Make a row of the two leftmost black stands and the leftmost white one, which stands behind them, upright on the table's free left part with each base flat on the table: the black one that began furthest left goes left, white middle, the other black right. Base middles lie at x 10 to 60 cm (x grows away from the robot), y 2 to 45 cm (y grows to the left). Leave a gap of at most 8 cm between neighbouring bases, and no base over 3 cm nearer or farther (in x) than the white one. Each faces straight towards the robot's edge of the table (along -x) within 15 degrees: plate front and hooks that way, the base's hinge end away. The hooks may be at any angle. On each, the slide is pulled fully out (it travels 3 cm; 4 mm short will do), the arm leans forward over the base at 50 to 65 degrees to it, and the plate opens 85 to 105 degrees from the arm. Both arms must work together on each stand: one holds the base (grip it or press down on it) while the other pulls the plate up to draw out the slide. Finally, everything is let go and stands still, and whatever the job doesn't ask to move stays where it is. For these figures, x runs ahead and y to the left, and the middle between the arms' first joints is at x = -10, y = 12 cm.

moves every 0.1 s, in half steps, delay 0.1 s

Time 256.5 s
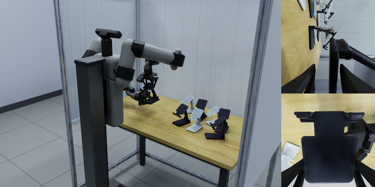C520 R518656707511598515423499564067e550587620 L523685715582500443500400500038e429622719

R505504503 L502496496
R506504500 L502498499
R506502500 L492498506
L480500514
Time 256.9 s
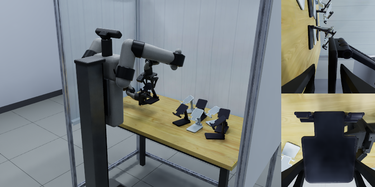C520 R518656707512598515423499564067e550587620 L523685715582499442499400500039e429622719

L480500517
R499502498 L476502521
R495504494 L476500521
R488504489 L473500523
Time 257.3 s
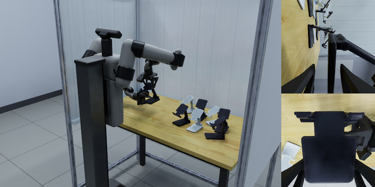C520 R518656708512598516424499565067e550587620 L520685717582498442498400501039e427621720

R484504487 L471500525
R485504489 L477500522
R486506486 L484498519
R480508480 L489496515
